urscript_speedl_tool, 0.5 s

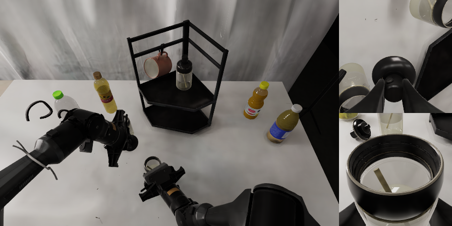R -73 663 258, -49 47 73, 84 1 55, 62. L -152 540 311, 20 92 33, 6 -35 94, 22. Camera 717, -2 79 62, 100 3 0

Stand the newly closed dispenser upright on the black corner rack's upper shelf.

speedl(in_tool([-0.044, 0.002, 0.012, 0.01, -0.04, -0.02]), a=5) # right
rq_move(201) # right
speedl(in_tool([-0.069, -0.040, 0.004, 0.31, 0.09, 0.15]), a=5) # left
rq_move(208) # left
